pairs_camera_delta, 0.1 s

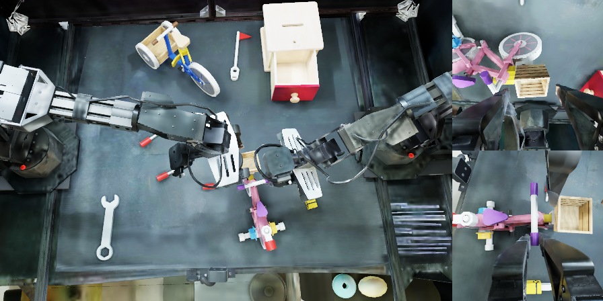R 97 65 785, -59 40 70, -28 -92 28, 9. L 37 22 785, 35 26 90, -18 -92 34, 58. Camera 914, -1 -30 -95

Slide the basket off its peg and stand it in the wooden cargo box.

R: grip=-9 | L: position x=+4 y=-5 z=-3 rotation rx=-0.1 ry=+0.4 rz=-0.4 grip=+1
